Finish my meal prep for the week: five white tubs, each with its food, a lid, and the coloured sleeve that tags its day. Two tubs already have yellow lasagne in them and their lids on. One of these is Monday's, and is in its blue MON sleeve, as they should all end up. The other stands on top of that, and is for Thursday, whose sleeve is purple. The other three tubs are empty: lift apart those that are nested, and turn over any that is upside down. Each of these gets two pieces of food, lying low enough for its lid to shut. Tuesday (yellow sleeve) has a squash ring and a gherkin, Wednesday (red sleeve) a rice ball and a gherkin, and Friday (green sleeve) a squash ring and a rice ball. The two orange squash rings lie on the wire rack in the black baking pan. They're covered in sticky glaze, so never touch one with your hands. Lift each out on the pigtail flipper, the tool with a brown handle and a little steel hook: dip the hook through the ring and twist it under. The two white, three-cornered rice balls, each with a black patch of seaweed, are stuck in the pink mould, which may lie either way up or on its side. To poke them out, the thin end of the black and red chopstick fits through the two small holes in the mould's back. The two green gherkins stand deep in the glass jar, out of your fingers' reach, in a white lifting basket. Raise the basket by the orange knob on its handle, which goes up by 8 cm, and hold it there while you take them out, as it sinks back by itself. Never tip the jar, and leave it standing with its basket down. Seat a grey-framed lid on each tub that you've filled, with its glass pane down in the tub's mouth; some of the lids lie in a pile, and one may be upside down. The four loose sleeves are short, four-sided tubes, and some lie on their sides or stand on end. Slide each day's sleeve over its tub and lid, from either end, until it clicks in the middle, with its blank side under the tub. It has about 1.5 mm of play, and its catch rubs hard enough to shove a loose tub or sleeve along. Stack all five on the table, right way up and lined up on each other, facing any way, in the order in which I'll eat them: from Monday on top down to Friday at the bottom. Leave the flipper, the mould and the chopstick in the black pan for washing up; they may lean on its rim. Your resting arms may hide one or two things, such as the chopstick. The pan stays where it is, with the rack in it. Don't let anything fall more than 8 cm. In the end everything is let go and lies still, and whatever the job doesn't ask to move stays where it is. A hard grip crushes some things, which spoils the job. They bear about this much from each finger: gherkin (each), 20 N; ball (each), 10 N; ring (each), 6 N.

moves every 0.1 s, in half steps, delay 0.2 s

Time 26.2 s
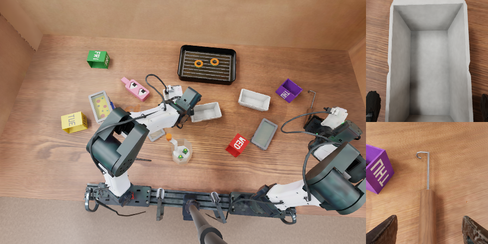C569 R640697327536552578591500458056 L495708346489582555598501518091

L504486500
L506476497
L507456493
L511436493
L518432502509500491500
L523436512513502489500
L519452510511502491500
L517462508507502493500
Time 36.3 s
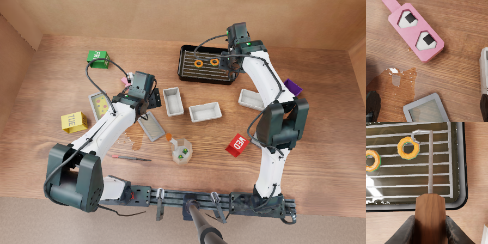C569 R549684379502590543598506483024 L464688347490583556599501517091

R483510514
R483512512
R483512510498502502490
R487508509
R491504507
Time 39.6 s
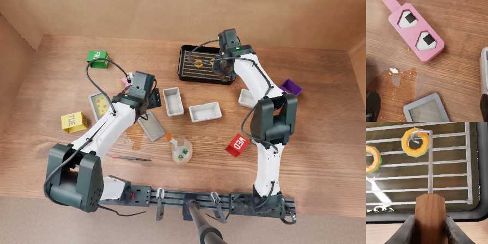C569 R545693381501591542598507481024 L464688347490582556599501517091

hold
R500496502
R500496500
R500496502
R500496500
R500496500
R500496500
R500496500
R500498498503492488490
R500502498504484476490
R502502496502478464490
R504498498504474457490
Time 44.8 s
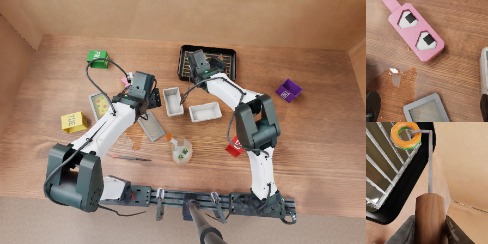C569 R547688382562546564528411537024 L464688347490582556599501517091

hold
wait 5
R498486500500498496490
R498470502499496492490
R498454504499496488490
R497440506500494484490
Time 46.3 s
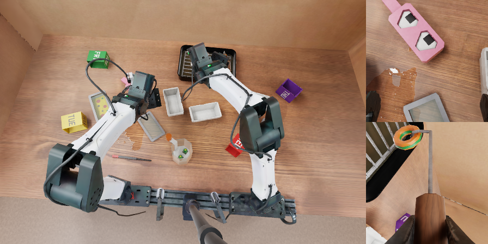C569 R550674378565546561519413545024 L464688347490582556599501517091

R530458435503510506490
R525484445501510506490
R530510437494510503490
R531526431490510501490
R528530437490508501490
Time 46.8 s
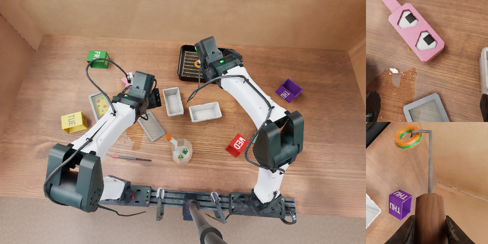C569 R556661365566548558525413544024 L464688347490582556599501517091

R530526437492508503490
R533528428492510503490
R528530437490508503490
R526538439492508503490
R524548443490508503490
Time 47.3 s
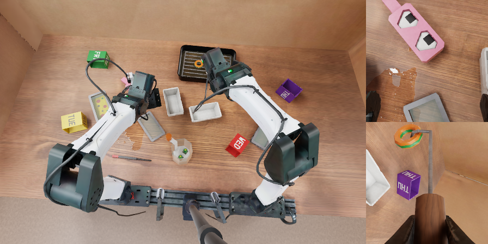C569 R562662351569551552527416547024 L464688347490582556599501517091

R524554441488508503490
R516544460490506503490
R513544467492504503490
R511546471492504503490
R511550473492504501490
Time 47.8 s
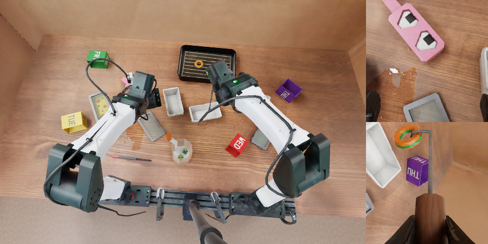C569 R566665343570553548529418548024 L464688347490582556599501517091

R508546479494504503490
R508542481494504503490
R508538481494502503490
R508538483494502501490
R508538483494502501490
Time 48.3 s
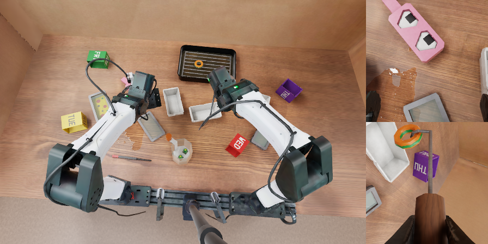C569 R567669339570554546531419549024 L464688347490582556599501517091

R508538483492504501490
R507534487494504501490
R505530489494502501490
R507528489494502501490
R505528489494502501490
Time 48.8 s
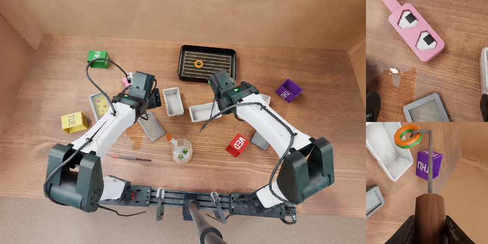C569 R568671338570555546531419549024 L464688347490582556599501517091

R505526491494502501490
R505526491494502501490
R503522494
R504516498
R502510500
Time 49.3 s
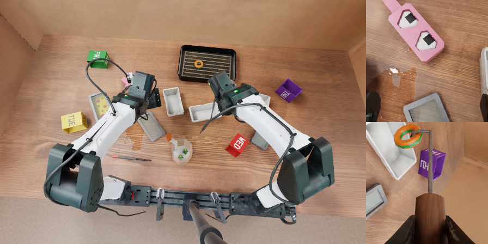C569 R568673337570556544532420551024 L464688347490582556599501517091

R500508500
R500506500
R500506500
R500506500
R500504500
R500504500
R500504500
R500504500
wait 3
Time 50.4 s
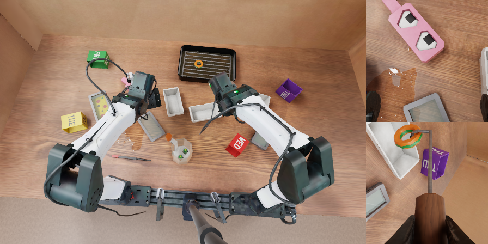C569 R569674336570556543532420551024 L464688347490582556599501517091

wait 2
R496518502
R494534503
R494546499500502502490
R496548496
R494546499
R494546501502502504490
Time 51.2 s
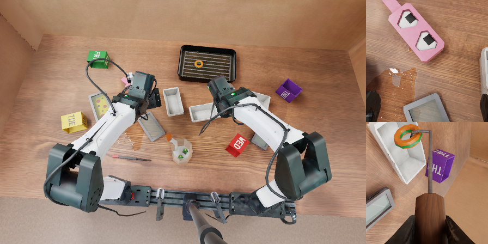C569 R568681337570556543533420551024 L464688347490582556599501517091

R496530498
R496514498
R502504498505508512490
R508504497508514521490
R510506495511520527490
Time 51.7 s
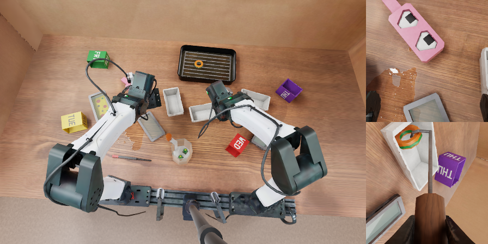C569 R568687337570557542535421550024 L464688347490582556599501517091

R512504495511522531490
R507500493513522533490
R506498495516522535490
R504494496518526538490
R503490494520528542490
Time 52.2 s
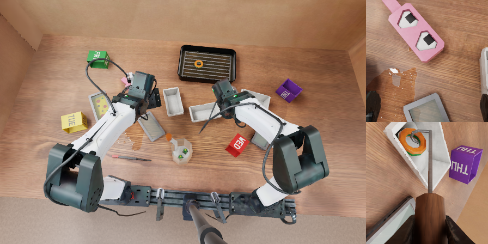C569 R571691336566567535553426541024 L464688347490582556599501517091

R501488494523530546490
R501486494523530548490
R499490492521530548490
R499494492521530546490
R493494493519528544490
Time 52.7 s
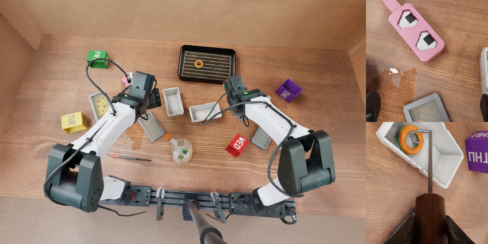C569 R574692334554578531577439521024 L464688347490582556599501517091

R487490495518526542490
R484486500520524542490
R482486500520524542490
R482486500520526542490
R482484500518526540490
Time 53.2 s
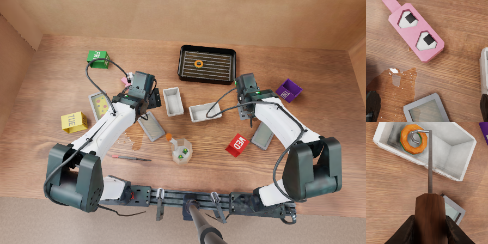C569 R574694333540587529591458501024 L464688347490582556599501517091

R484468500518522534490
R486450499515516531490
R488436499515514527490
R489424507517512524490
R484416522518508518490
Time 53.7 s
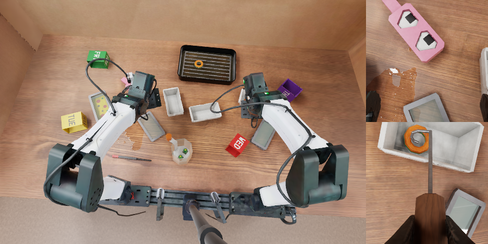C569 R574693331528592527596474486024 L464688347490582556599501517091

R480414526518502514490
R469424547517500512490
R457432569518496514490
R456446567513496513490
R446466566507494513490
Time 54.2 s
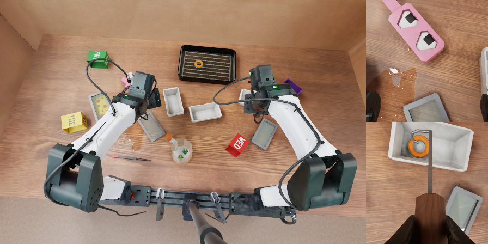C569 R572681336523592532597482481024 L464688347490582556599501517091

R438472566505494514490
R432468579510494515490
R445470558509494513490
R443472556509494513490
R436472561507494513490
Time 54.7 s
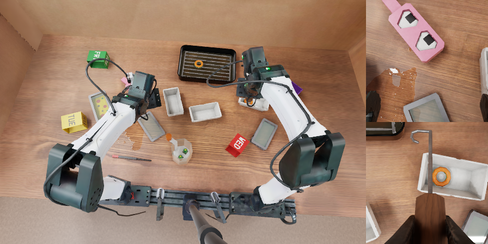C569 R564680349518592534598487483024 L463688347490582556599501517091

R425474572508494515490
R437480553507494513490
R437482549507494513490
R431480555508494515490
R418482566508494515490
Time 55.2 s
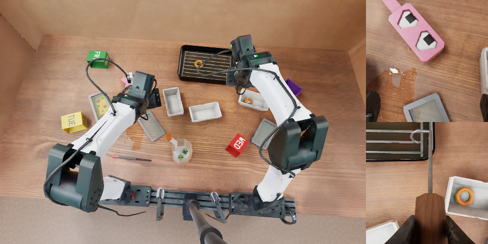C569 R555679360513592536598492485024 L463688347490582556599501517091

R432486547505494514490
R430490541505494514490
R426490544506494516490
R419490550508492515490
R427494537503492514490
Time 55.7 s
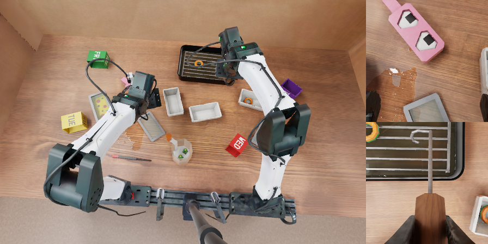C569 R544680371507592539599498487024 L463688347490582556599501517091

R438500526503494514490
R446498521505496512490
R450498521505496512490
R450494521505494512490
R454492519507494511490
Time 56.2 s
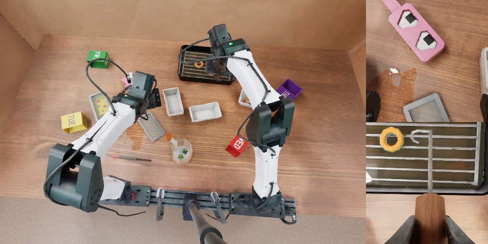C569 R536685376503592538599501488024 L463688347490582556599501517091

R459490516507494509490
R461488514507496509490
R461490514505496510490
R459490516505496510490
R461488514505494510490
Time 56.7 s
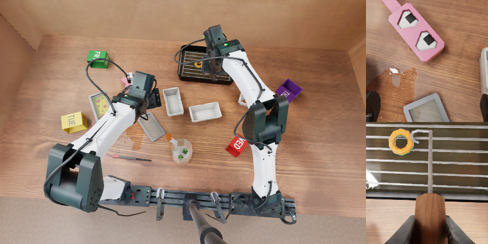C569 R533687378501592539599503489024 L463688347490582556599501517091

R467484509505494508490
R471480507505494508490
R473478509507496507490
R473478507507496507490
R473480507505496508490
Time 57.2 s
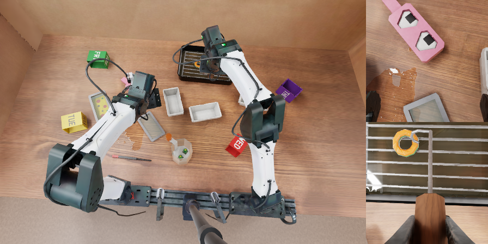C569 R531689379500592538599504489024 L463688347490582556599501517091

R476482504505496506490
R486488503
R496498498
hold
hold
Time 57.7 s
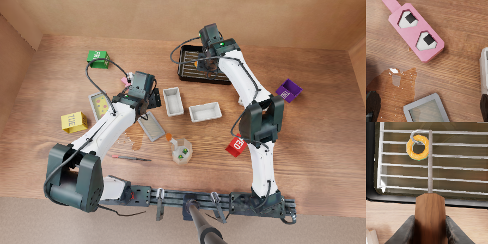C569 R528686380497591541599508491024 L463688347490582556599501517091

hold
R504506502
R509514505
R506514503
R508522497
R510528495
R511536491494500497490
R511536489492500497490
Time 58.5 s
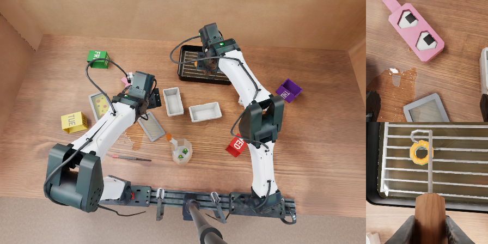C569 R527686381496590543599509492024 L463688347490582556599501517091

R511536489492500497490
R511538491494500497490
R511538491494500497490
R511532489492500497490
R511526489494500497490
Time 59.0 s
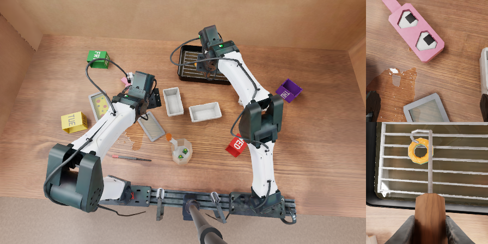C569 R527689381496591542599508492024 L463688347490582556599501517091

R511524491494500497490
R511524491494500497490
R511524491494500497490
R509520491
R506514495
R502506498
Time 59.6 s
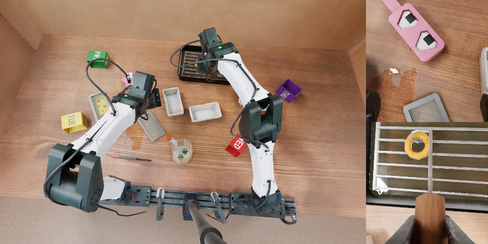C569 R528691380497592540599507491024 L463688347490582556599501517091

hold
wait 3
R498504498503492488490
R496506496506484475490
R502506496507478465490
R498502496508476457490
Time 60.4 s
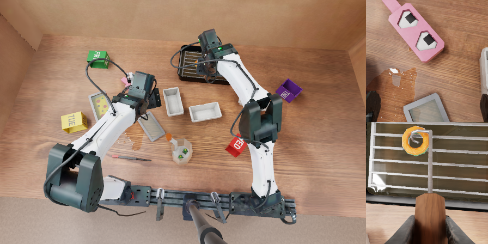C569 R528693379499592540600504494024 L463688347490582556599501517091

R500500498510474455490
R504500500511476453490
R508502497509476451490
R508500497509478449490
R506496499511478451490
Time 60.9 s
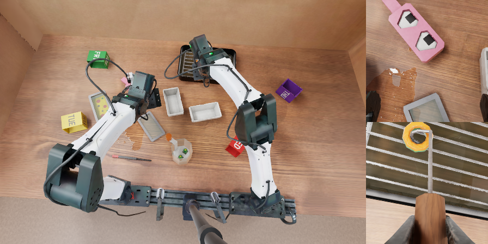C569 R527695378513588545597480511024 L463688347490582556599501517091

R506498497509478449490
R508498495509480449490
R506494497511480449490
R506496495509480447490
R505492493509482447490
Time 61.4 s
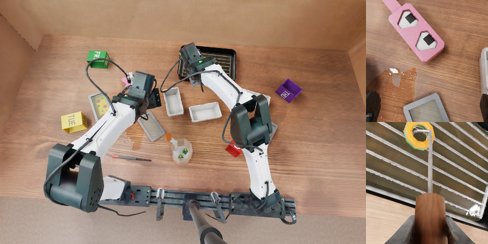C569 R526697378528580553586454524024 L463688347490582556599501517091

R512486499507484453490
R520484500504488457490
R526480503500490464490
R529478505501492466490
R527474507501492468490
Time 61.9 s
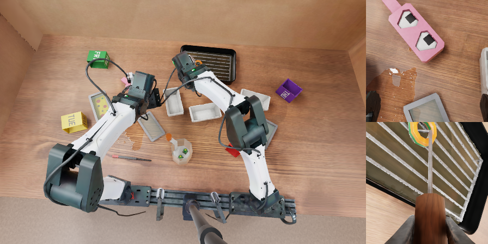C569 R527697377540571558568435533024 L463688347490582556599501517091

R527472509501492468490
R525468510499492468490
R525466512499492468490
R517462512501490468490
R507456511503488466490
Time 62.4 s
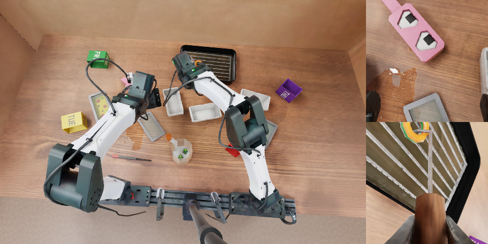C569 R530695378546566560554426540024 L463688347490582556599501517091

R503452514505488465490
R505450514507488465490
R501448512507488465490
R499450508504488463490
R500458502503492472490
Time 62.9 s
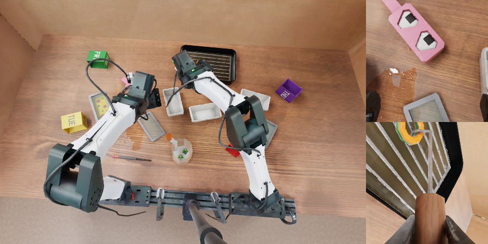C569 R531691381551557564536418545024 L463688347490582556599501517091

R502466500504496480490
R504472498505500487490
R504474496505502491490
R504474496505502493490
R502474496508504495490
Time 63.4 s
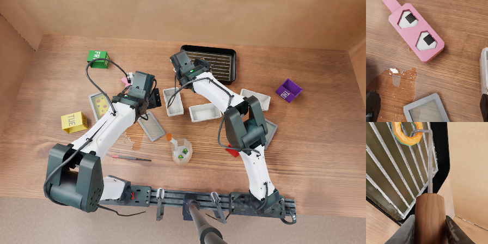C569 R531689381553553566525416547024 L463688347490582556599501517091

R502476498506502497490
R500478498506502499490
R500482500
R500482500
R500484500
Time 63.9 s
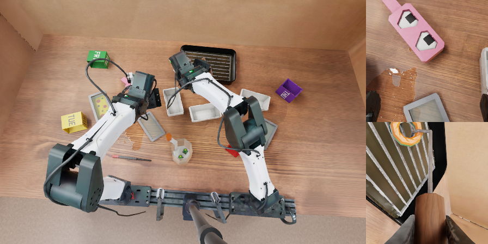C569 R531688381555550567523414546024 L463688347490582556599501517091

R500486500
R500486500
R498488500
R498494500
hold
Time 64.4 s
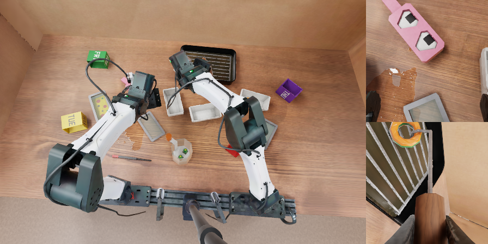C569 R531686381555550567523414545024 L463688347490582556599501517091

hold
hold
R498490502500498498490 L472488503
R498480502499498494490 L444478506
R498470504499496492490 L426468505
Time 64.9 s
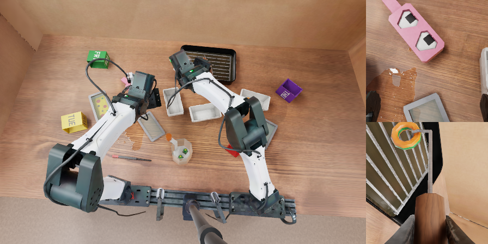C569 R531686381555550567524414545024 L462688347489582556598501518091

R498470504499496492490 L454472505500506500500
R497460506501496492490 L458468506502510500500
R497452508501494490490 L453464509502512498500
R495444509503494490490 L437452514504512498500
R497448508503496492490 L459454516506512497500
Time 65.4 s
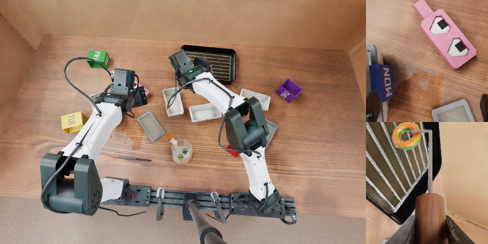C569 R531685381556549567520414546024 L447686347486584553597502523091

R496438500499496494490 L463454516506514497500
R495428490498496496490 L455456513504514498500
R493416487498496498490 L439450516504512500500
R491426493 L459456516506512499500
R488426481500496504490 L489470515506514499500
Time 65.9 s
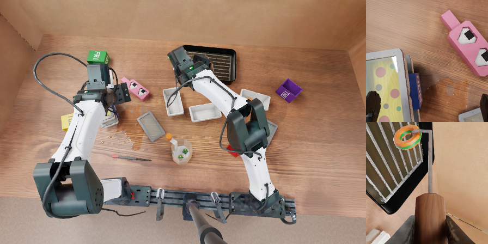C569 R531677378557549566514415551024 L432679348485583553597502524091

R488432461494496503490 L509486511502514498500
R486440463494496505490 L513488511502512496500
R480438458497494508490 L511488511502510498500
R480444446495494509490 L509488511502508498500
R483456451495496509490 L507488509502506498500
